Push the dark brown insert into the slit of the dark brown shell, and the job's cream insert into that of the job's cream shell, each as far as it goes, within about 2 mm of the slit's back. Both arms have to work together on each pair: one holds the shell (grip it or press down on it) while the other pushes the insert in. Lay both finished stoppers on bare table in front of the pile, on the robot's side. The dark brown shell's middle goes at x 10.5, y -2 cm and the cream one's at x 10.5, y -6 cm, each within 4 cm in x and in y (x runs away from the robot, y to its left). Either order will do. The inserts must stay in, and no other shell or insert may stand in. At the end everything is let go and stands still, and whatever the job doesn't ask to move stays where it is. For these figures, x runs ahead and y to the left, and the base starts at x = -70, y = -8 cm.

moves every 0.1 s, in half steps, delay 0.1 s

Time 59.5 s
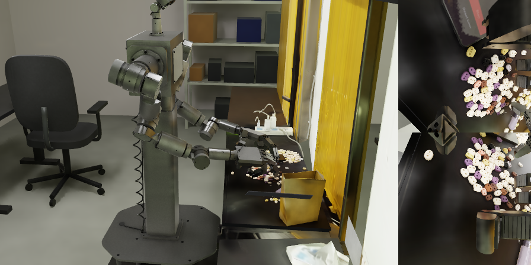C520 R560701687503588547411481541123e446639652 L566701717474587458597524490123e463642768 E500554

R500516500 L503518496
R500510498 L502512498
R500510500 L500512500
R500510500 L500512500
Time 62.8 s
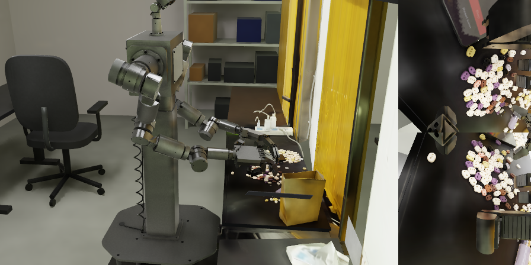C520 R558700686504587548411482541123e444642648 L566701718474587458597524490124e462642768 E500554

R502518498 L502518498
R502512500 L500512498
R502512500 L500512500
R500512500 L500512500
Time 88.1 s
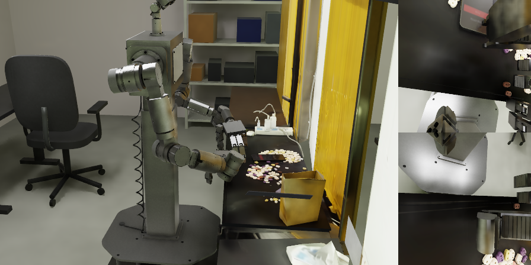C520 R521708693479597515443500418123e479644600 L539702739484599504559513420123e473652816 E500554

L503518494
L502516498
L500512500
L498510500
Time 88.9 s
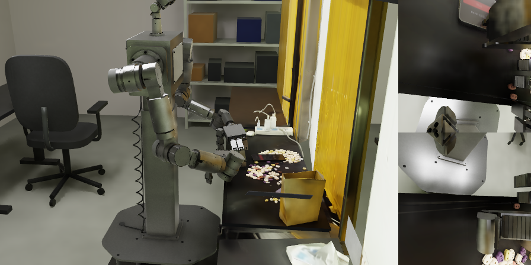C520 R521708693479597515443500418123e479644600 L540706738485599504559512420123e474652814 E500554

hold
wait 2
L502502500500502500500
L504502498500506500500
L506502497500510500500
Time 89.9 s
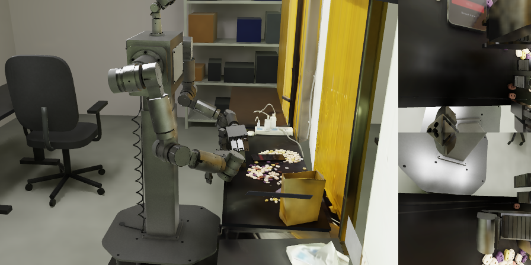C520 R521708693479597515443500418123e479644600 L542706736485599505550512414123e483650812 E500554

L511500495500516500500
L510498497500512500500
L506498497500508500500
hold
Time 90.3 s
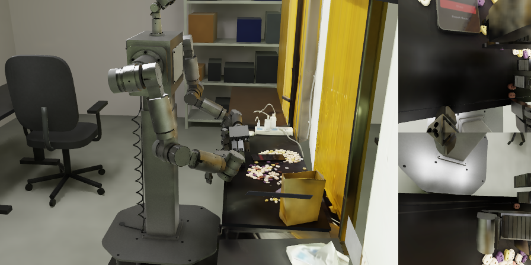C520 R521708693479597515443500418123e479644600 L543706735485599507542512410123e491648811 E500554

hold
hold
hold
R502500500 L500502500
R504500499
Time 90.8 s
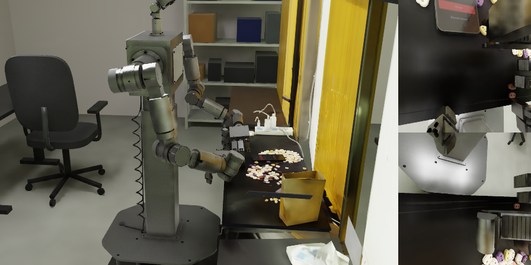C520 R521708693479597515443500418123e479644601 L544706735485599507541512409123e492648810 E500554

R508500499
R510500497
R512500497
R512500498
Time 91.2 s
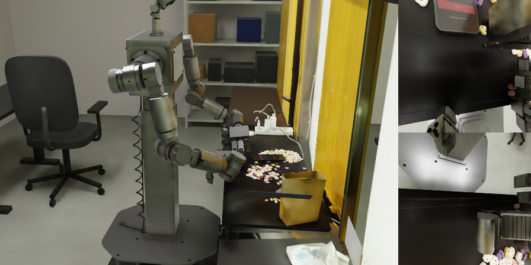C520 R522708693478597515443500418124e480644602 L544706735485599507541512409123e492648810 E500554

R512498498
R512500498
R510500499
R508500499
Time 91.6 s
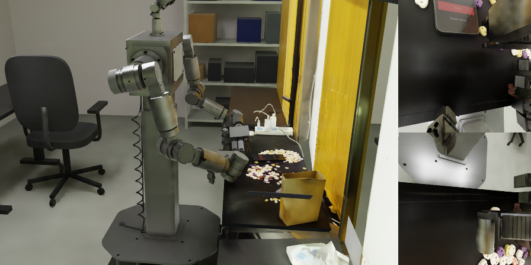C520 R523708692478596515443500418124e482643603 L544706735486599507541512409123e492648810 E500554

R504500499
hold
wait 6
R502500498500502500500
R500500498500504500500
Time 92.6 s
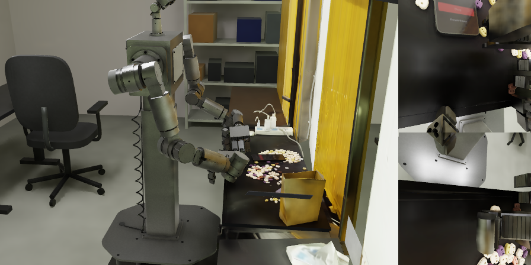C520 R524708692478596515443499418124e482643602 L544706735487599507541512409123e493648810 E500554

R498500498500506500500
R498500496
hold
hold
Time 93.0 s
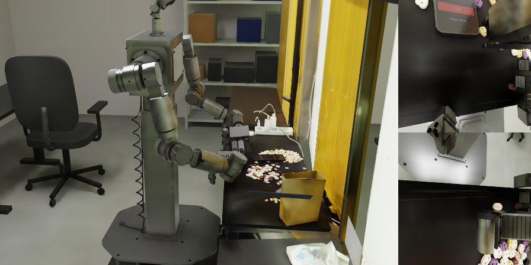C520 R525708691479597515440500420124e480644601 L544706735486599507541512409123e493648810 E500554

hold
hold
R496500501
R494500501 L500498502
R490492503 L500490500
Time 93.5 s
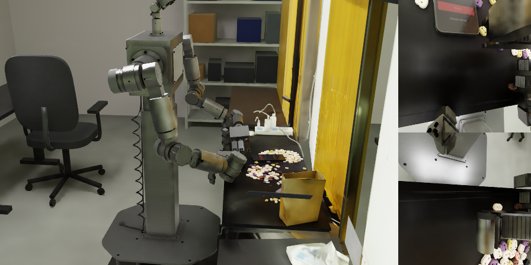C520 R524708691479597515440500420124e479644600 L544706735486599507541512409123e492648810 E500554

R488486503 L500484498
R494470503 L499474496
R498454500 L501468496
R496452482498504500500 L501462504
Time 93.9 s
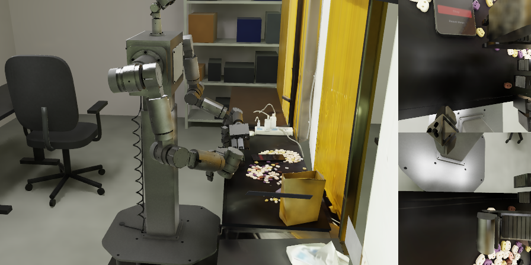C520 R522703692478596515440499420124e477644596 L543702735485599507540513409124e491648812 E500554

R491458465 L500460512
R481460442496510502500 L493456527502494502500
R471458429495514507500 L488450536505490505500
R471466431495514509500 L488456536507490507500
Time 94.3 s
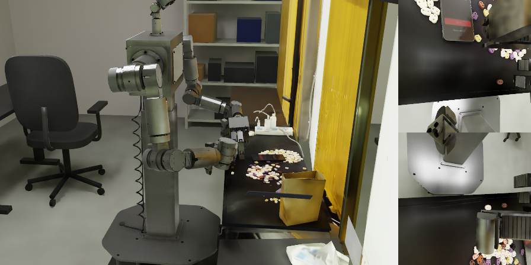C520 R519692681477596515434496425124e472641579 L541692739483598509543516411123e488648818 E500554

R474472439495514509500 L490460534507490507500
R483486460497510504500 L495474521504492503500
R491494479e480496482 L497488510
R497498492 L499494504
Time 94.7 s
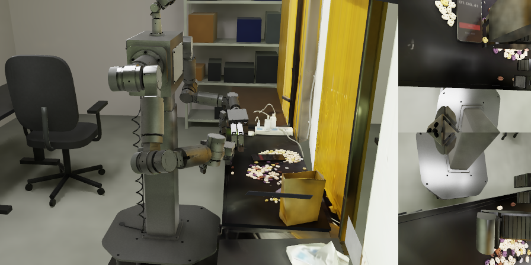C520 R515688673474595515430492429124e467637568 L540687744479597511547520414123e484648824 E500554

hold
hold
hold
hold
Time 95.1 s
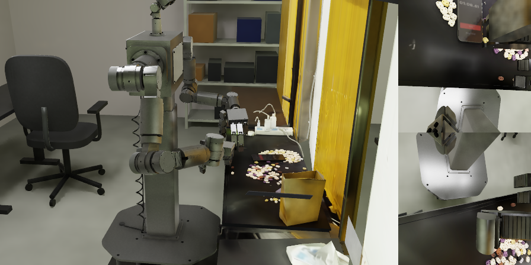C520 R515688673474595515430492430124e466637567 L540687744479597511547520414123e484648824 E500554

hold
hold
hold
hold
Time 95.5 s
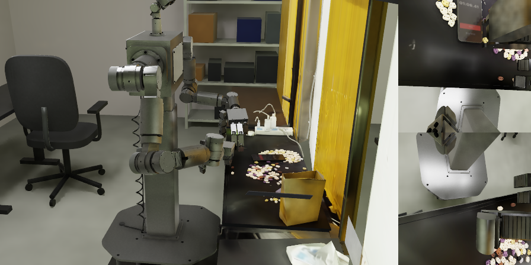C520 R515688673474596515430492429124e466637567 L540686744479597511547520414123e484648824 E500554

hold
hold
hold
hold
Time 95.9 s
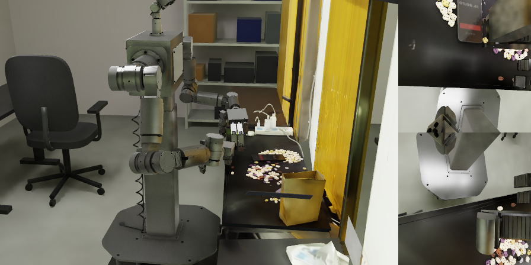C520 R515688673474596515430492429124e466637567 L540686744479597511547520414123e484648824 E500554

hold
hold
hold
hold
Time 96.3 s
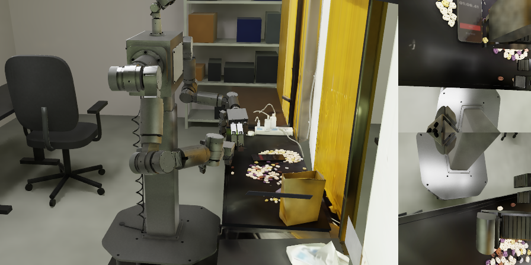C520 R515688673474596515430492429124e466637567 L540686744479597511547520414123e484648824 E500554

done
